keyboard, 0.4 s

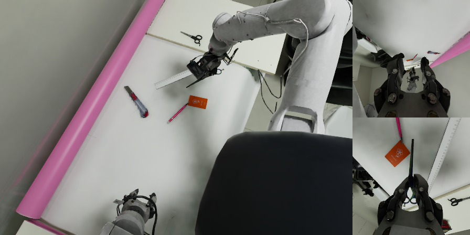R 117 820 535, -28 94 -19, -59 -1 81, 10. L -108 753 34, 6 88 47, -89 -16 42, 40. Camera 917, 0 92 38, 100 0 0

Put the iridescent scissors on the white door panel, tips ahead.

R> d47 f2 w32 i1 e11 x10
